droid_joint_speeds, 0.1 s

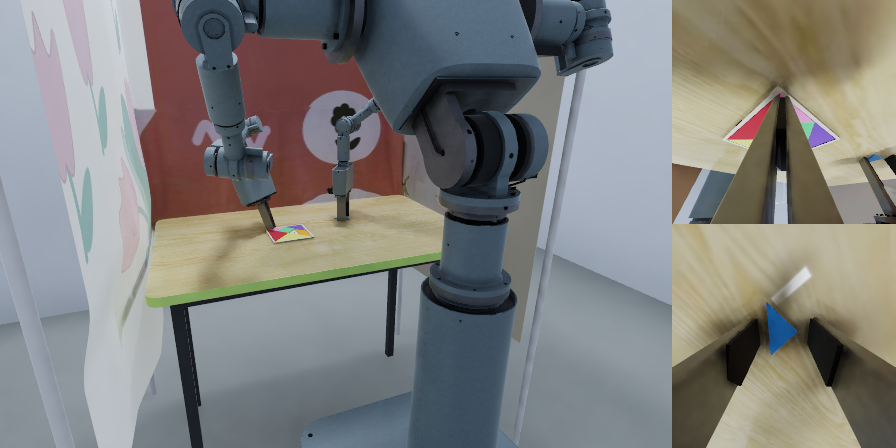R joints 17 100 144 29 -73 55 -16, 572 -68 13, 0 0 -100, 83 -55 -1, 49. L joints -163 -99 111 -63 -23 103 -72, 534 200 22, -23 -25 -94, 72 -69 1, 0. Camera -698 445 448, 88 -34 -32, -36 -93 0

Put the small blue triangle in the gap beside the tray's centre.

[-0.03, 0.02, 0.01, -0.06, 0.01, 0.00, -0.03, 0.62, 0.00, 0.00, 0.00, 0.00, 0.00, 0.00, 0.00, 1.00]
